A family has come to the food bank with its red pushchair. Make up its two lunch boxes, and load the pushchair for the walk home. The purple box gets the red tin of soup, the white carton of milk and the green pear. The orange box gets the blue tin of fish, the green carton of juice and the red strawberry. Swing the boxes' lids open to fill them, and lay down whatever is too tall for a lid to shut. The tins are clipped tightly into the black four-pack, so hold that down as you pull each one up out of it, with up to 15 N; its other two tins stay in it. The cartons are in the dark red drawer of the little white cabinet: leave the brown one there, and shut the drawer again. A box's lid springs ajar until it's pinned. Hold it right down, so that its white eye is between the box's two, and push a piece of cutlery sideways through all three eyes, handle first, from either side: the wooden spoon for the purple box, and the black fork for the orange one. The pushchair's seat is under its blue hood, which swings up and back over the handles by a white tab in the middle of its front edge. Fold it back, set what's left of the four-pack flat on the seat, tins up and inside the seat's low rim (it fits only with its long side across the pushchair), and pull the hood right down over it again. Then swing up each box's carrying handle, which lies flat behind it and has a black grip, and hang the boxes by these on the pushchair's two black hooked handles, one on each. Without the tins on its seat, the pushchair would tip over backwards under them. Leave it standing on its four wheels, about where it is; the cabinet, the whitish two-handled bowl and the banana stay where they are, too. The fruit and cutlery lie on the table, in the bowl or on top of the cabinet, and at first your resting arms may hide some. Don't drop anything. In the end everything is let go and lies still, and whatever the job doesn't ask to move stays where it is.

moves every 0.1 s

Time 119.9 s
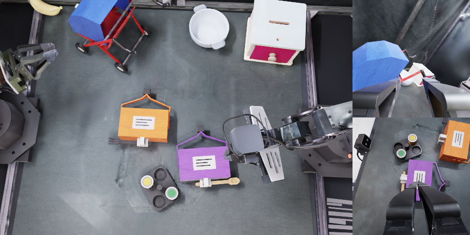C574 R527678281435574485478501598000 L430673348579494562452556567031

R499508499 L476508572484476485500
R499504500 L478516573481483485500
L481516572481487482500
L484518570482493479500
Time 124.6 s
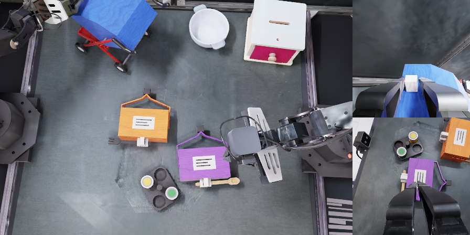C574 R527680281436575484478501598000 L442681388555529578423554534020

L512490496503499508500
L512490495503499508500
L513491494502500508500
L513490495503500508500
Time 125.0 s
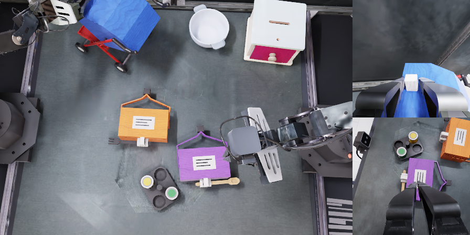C574 R527680281436575484478501598000 L446678386551532580417541537020

L517489493504500511500
L519489492506499514500
L525490488507499518500
L529491486508499522500
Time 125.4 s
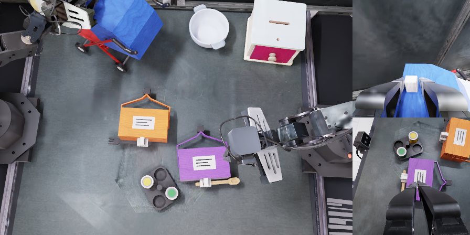C574 R527680281436575484478501598000 L452675383544533584410518540020

L531492485509499524500
L531495484510499524500
L527498486508500521500
L523499489507500517500
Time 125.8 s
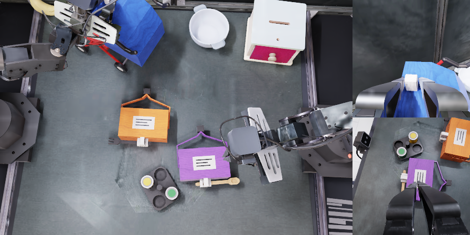C574 R527680281436575484478501598000 L461674378533534588409486540020

L515499494504500509500
L508499498502500504500
L505497500501500500514
L504497500501500500514
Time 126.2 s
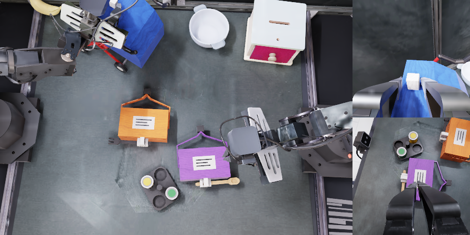C574 R527680281436575484478501598000 L463674377530534589410480538029

L504496499501501499507
L505496499
L504497500
L503497500
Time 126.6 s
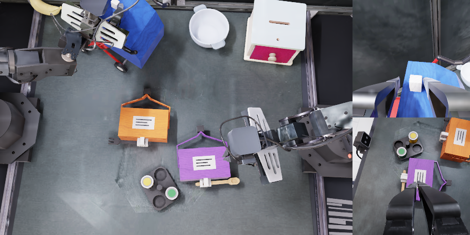C574 R527680281436575484478501598000 L463674377531533589410479539033

L502498500
hold
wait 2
R514492504500500502500 L500494479499505497500
R527484507499500504500 L500487459499511495500
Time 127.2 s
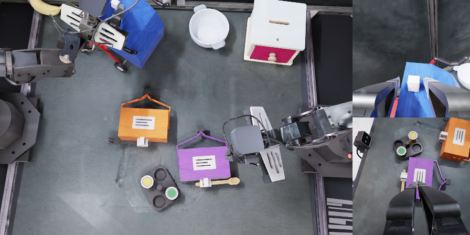C574 R529678281435574484478501597000 L464672373535532588411482542033

R536480509499500505500 L508487443498523489500
R538480510499500505500 L515491438496532484500
R532485508499500504500 L519496438493536484500
R527490507499501503500 L521497436491538485500
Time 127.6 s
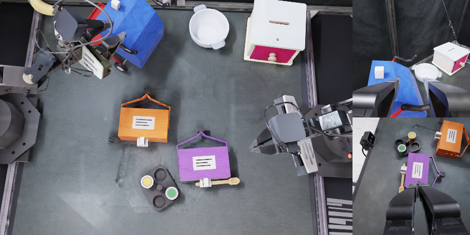C574 R541670284430569484478500598000 L470666351571526566431503573033

R515497504 L522498435488538490494
R507501500 L522500434486539494494
R503504499 L521505436484537502500
R501504499 L520513438484537511500
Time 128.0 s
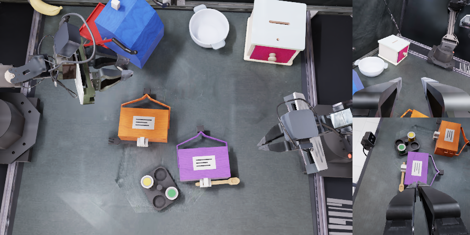C574 R544669285429568484478500598000 L478665326594530519473524593028

R501504499 L520516441484534518500
R501504499 L518523447485531525500
R501503499 L514531456489527531500
R500502499 L513535461491524534500
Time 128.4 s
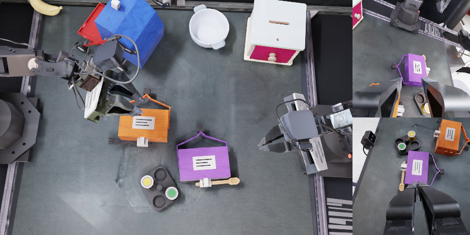C574 R544669285429569484478501598000 L483674306579558478498537593028

L511535464495521536500
L511534462497520536500
L510533460502519537500
L510534460506518537500
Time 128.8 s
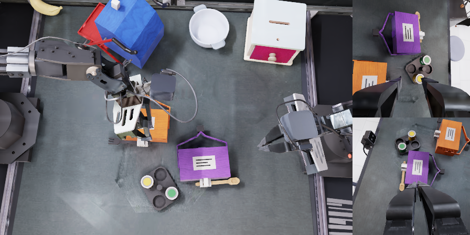C574 R544669284429569484478501598000 L487687294537586465501538593028

L511534458512516536500
L512535457516515535500
L513537454521512531500
L513540452524510528500
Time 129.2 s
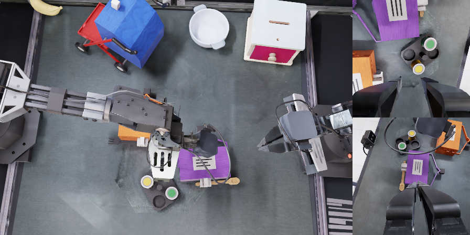C574 R544669284429569484478501598000 L491702279493598484503516599028

L510536458521506519500
L506533466516504512500
L502523481508502505500
L499516493503500501500
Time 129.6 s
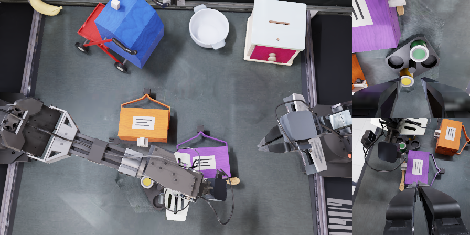C574 R544669284429569484478501598000 L492715267477597504508498600028

L500505500
hold
L499496501
L499495501
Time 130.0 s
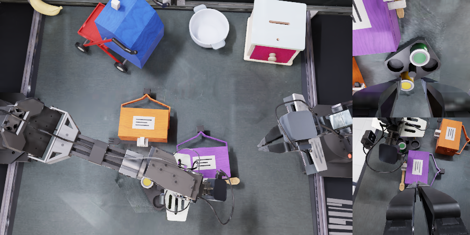C574 R544669284429569484478501598000 L493717267478597504507497600028

L499495501
L499495500
L500495500
L500494501
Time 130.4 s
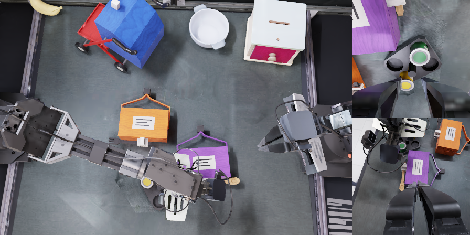C574 R544669284429569484478501598000 L492718267477597504507497600028

L501493501
L501495501
hold
hold
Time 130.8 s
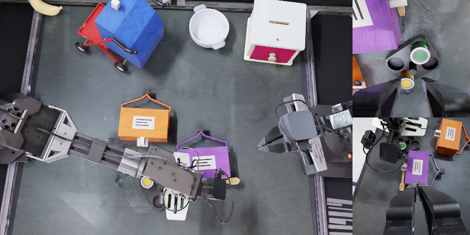C574 R544669284429569484478501598000 L492716268478597504507498600028

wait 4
L497513500
L494525499
L493528499
L493523499
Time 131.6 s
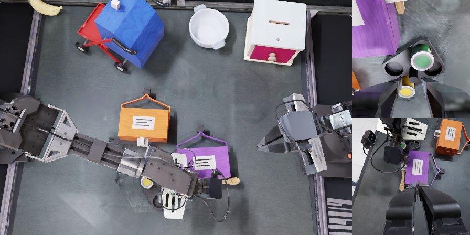C574 R544669284429569484478501598000 L491723268478597504507498600028

L495518499
L495514499
L497508499
L499504498
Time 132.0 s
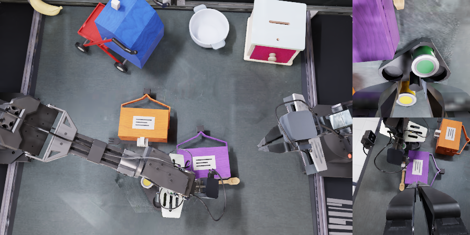C574 R544669284429569484478501598000 L489727268478598503506498600028

L499502498
L499501498
L499501498500501501472
L499501498500501501472
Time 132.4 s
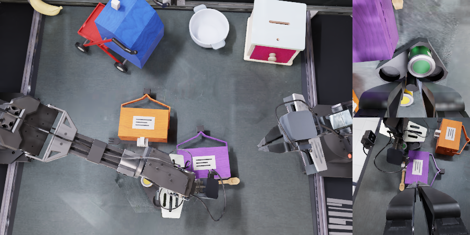C574 R544669284429569484478501598000 L489727268478597503506498600016

L500501498500501500485
L500501498500501500485
L500501498500501500485
L500491499
L500481499
